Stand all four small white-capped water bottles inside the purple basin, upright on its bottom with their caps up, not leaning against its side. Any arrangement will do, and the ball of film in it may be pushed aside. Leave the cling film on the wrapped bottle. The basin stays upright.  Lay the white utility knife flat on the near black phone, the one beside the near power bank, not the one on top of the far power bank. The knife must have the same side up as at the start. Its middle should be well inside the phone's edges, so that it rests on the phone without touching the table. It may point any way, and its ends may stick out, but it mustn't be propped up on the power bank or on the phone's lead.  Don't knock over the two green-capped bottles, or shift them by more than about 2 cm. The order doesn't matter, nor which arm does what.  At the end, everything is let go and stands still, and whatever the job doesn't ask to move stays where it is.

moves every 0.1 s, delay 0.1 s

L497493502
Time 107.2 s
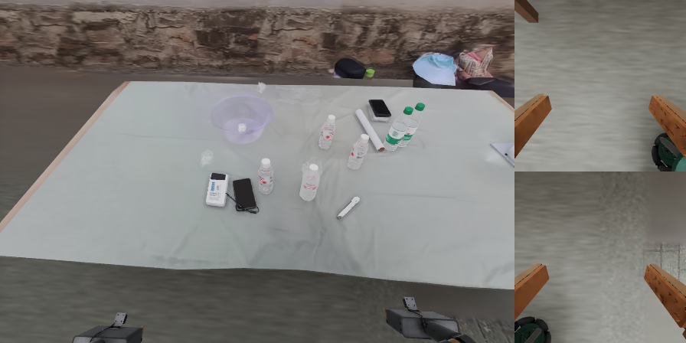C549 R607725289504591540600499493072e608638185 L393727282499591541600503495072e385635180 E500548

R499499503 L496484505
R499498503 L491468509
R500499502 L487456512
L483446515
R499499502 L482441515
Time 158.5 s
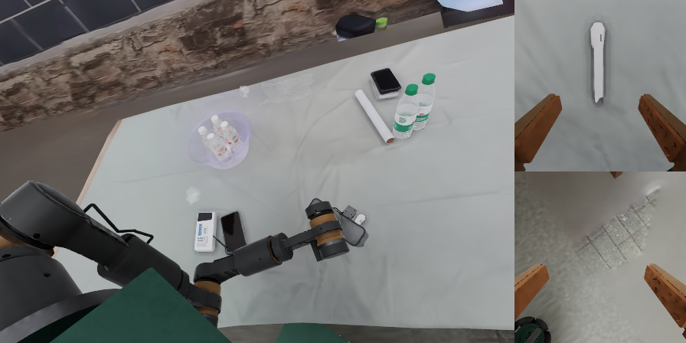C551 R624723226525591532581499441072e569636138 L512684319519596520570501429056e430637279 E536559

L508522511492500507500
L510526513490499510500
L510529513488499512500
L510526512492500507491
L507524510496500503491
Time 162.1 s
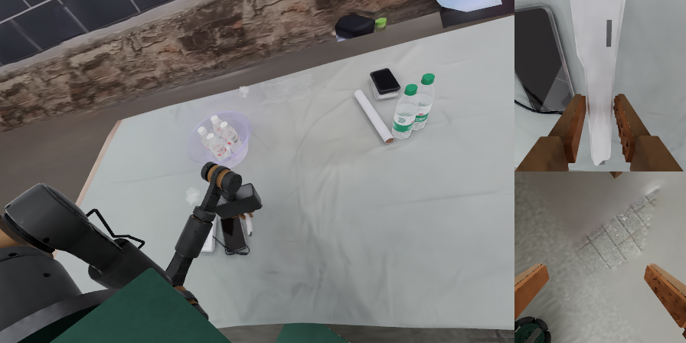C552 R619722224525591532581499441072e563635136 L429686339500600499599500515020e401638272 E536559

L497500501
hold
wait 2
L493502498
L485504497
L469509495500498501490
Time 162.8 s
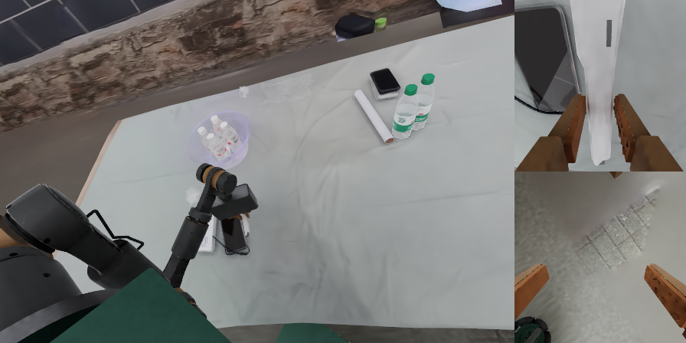C552 R619722224525591532581499441072e563635136 L426687339500600500599500517020e398638270 E536559

L459513494500497501490
L461521494
L468527495499498501490
L480528495
L490528497
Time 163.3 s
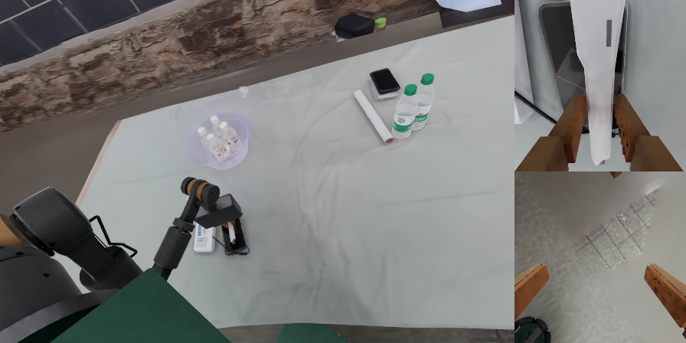C552 R619722224525591532581499441072e563635136 L409697337499600500598501521020e388637264 E536559

L496522498
L499514499
L500506500
L499502500
L500500500
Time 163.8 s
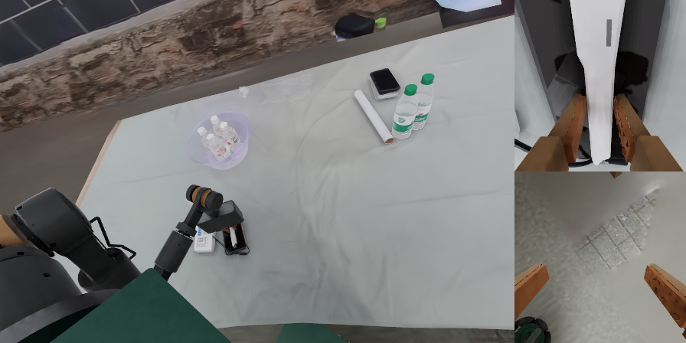C552 R619722224525591532581499441072e563635136 L407705337499600499598501521020e387637263 E536559

L500500500
hold
L500500499500500500524
L500500500500500500524
L500500500500500500516
L500500500500500500505
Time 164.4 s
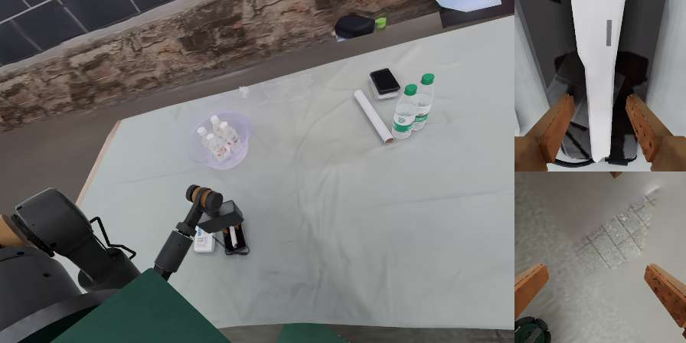C552 R619722224525591532581499441072e563635136 L407705337499600499598501521040e387637263 E536559

L499494499
L500487500
L500474499
L501464498
L502455494505500500509
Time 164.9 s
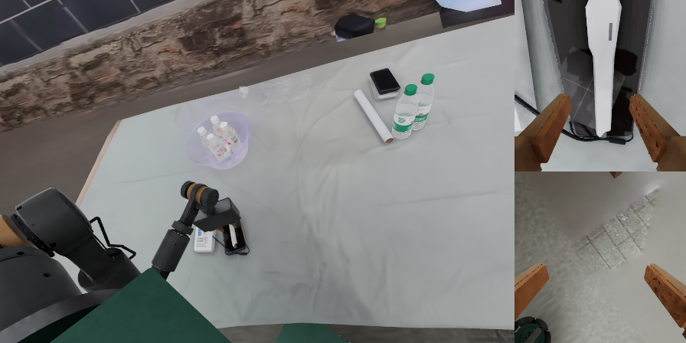C552 R619722224525591532581499441072e563635136 L407697336499600499598502521042e387637262 E536559

L504447490510500501509
L504453486509500502510
L505461488507500501506
L504474491505500500505
L502484494504500500500
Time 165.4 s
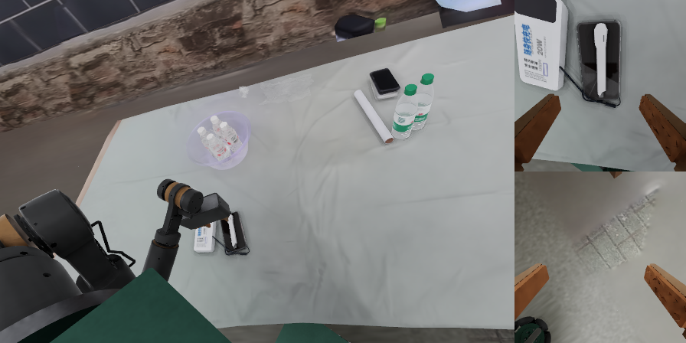C552 R619722224525591532581499441072e563635136 L408673331497599513598501521058e388636257 E536559

L501493497
L501499499
hold
hold
hold
